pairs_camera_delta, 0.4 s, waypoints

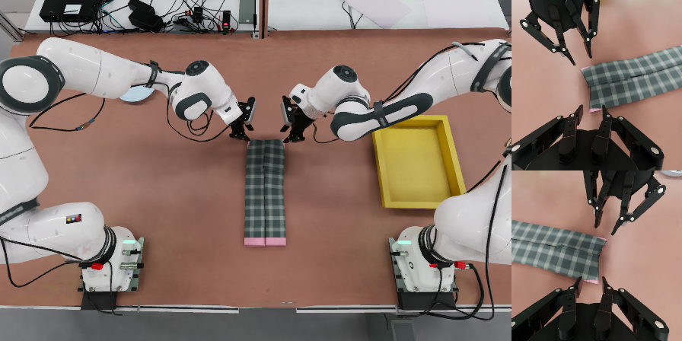R 113 -135 1083, -41 40 82, -20 -92 35, 44. L -28 -141 1083, 41 43 80, -28 90 -34, 44. Camera 1038, -1 -36 -93

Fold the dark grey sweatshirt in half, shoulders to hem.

R: position x=-21 y=+6 z=+33 rotation rx=-0.5 ry=-0.3 rz=-0.6 grip=-1 | L: position x=+16 y=+10 z=+33 rotation rx=+0.0 ry=+0.3 rz=-0.7 grip=-1
